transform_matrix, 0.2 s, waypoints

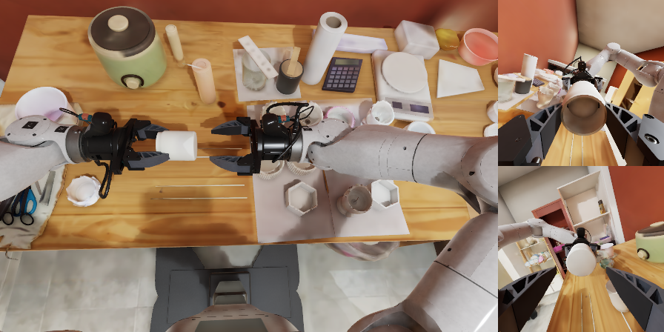R 380 30 200, 0 100 0, 94 0 -34, 80. L 381 130 202, 0 -100 -1, -94 0 33, 59. Camera 146 1 721, 34 -7 -94, -3 -100 7
right matrix: 0.343 0.939 0.002 0.380 0.000 -0.002 1.000 0.030 0.939 -0.343 -0.001 0.200; gripper: 0.080
left matrix: 0.335 -0.942 0.001 0.381 -0.005 -0.002 -1.000 0.130 0.942 0.335 -0.005 0.202; gripper: 0.059

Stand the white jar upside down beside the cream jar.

right matrix: 0.342 0.940 0.002 0.381 0.001 -0.002 1.000 0.033 0.940 -0.342 -0.002 0.200; gripper: 0.081
left matrix: 0.338 -0.941 0.004 0.380 0.003 -0.003 -1.000 0.117 0.941 0.338 0.002 0.202; gripper: 0.039
